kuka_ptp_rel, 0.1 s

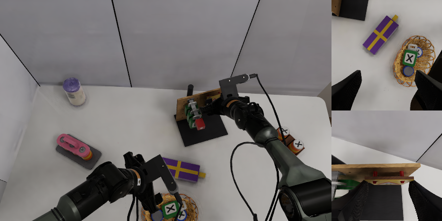R joints 15 121 -90 4 21 -4, 538 -139 145, 62 24 -74, 33 -94 -3, 65. L joints -45 86 -60 -5 46 19, 242 61 197, 23 -30 -92, -87 -50 -5, 86. Camera 76 8 942, 46 3 -89, 5 -100 -1

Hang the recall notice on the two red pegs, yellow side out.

R: PTP_REL {A1 -0.04, A2 0.81, A3 -1.51, A4 -0.03, A5 0.70, A6 0.02}
R: GRIP(24.9)
L: GRIP(86.4)
